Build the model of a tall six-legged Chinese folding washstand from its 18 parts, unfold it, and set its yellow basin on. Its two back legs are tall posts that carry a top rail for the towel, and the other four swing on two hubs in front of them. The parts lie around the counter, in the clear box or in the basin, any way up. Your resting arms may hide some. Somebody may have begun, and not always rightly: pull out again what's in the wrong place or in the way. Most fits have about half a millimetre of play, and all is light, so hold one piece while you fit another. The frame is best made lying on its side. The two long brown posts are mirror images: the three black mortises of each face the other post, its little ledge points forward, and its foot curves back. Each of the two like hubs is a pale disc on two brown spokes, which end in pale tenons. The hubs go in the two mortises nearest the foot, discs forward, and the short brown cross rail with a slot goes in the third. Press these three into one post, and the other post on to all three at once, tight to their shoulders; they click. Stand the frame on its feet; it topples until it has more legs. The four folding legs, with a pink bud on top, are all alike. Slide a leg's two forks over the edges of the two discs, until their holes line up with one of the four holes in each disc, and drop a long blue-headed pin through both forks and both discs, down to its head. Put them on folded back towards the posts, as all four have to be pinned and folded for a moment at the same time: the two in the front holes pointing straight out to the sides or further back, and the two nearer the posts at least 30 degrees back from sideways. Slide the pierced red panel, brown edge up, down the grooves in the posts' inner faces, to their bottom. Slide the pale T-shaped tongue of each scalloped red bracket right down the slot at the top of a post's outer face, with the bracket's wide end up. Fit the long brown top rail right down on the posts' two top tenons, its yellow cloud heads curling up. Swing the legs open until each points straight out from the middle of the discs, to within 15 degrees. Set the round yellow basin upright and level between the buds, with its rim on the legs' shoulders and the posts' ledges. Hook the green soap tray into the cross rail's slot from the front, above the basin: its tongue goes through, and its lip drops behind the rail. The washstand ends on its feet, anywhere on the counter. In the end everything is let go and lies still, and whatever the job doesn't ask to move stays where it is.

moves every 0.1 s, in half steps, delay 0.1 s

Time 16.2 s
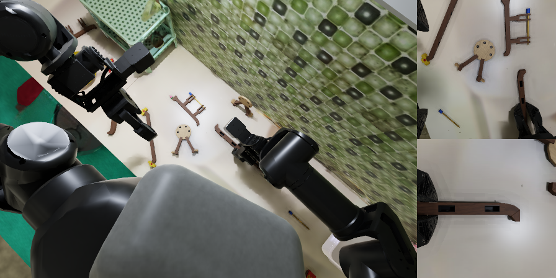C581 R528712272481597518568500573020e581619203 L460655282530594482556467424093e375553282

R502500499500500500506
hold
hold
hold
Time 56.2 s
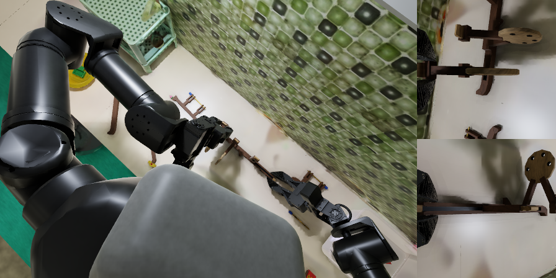C581 R558712245448571548568501573016e590605152 L515682288537587533423508564023e424611320

L498532491505506506490e524508500
L500516494e511500501
L502504499
hold
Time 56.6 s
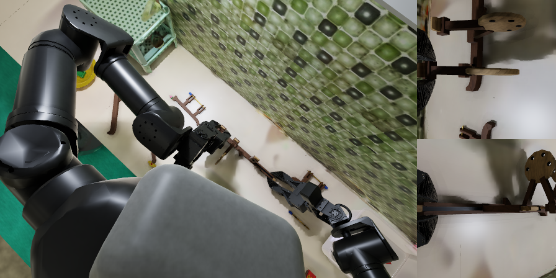C581 R558712245448571548568501573016e590605152 L514688287534587535426502567023e428613320

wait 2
L503500500
L503502500
L503506500501498502490
L503510497
L502510496
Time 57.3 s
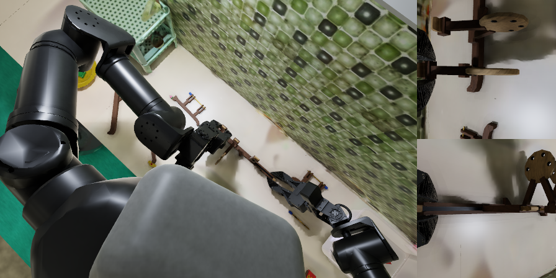C581 R558712245448571548568501573016e590605152 L515688287534587536426501567023e429614320

L499510498501500502490
L499512498
L497514497
L497516497
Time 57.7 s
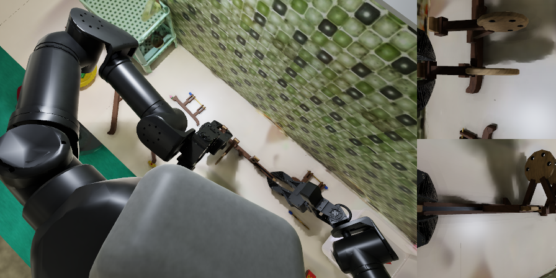C581 R558712245448571548568501573016e590605152 L515689287534587537426501567023e430615319

L495520497
L492522497
L489526494
L488526492
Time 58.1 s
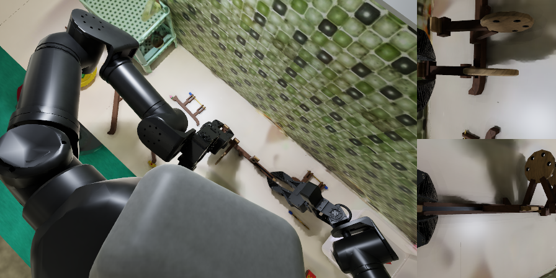C581 R558712245448571548568501573016e590605152 L517689288535585538425501567023e430615319

L485526489497502505490
L482526489495502507490
L481526487495502507490
L481526487497502508490
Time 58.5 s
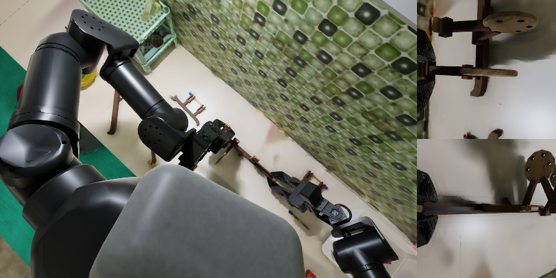C581 R558712245448571548568501573016e590605152 L518690289536585538425502567023e430616319

L480526486497502508490e506500500
L478526487497500508490
L478524487497500508490
L478524487497502508490
